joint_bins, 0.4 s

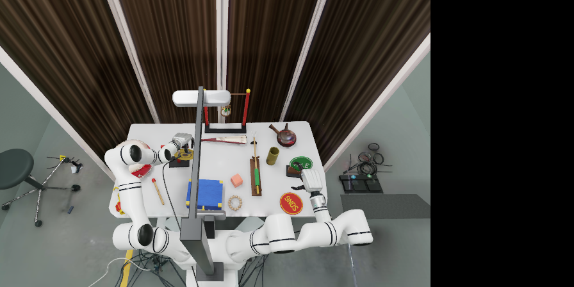R joints 6 -64 1 -87 -91 87 12, 335 -391 219, 43 64 -63, 85 -6 52, 105, tips -16 70 141, -23 160 145, -23 74 84, -38 78 71, -54 82 61. L joints -91 -66 8 -89 -3 22 22, 498 119 189, -19 -36 -91, 97 -18 -13, 27, tips -6 94 115, 11 117 148, 15 79 82, 32 81 74, 49 84 68. Camera -158 -37 1309, 53 2 -85, 1 -100 -2

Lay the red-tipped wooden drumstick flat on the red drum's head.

128 128 128 128 128 128 128 255 128 128 128 128 128 128 128 128 128 128 128 128 128 128 128 125 150 130 121 128 113 128 83 128 128 128 128 128 128 128 128 128 128 128 128 128 128 128
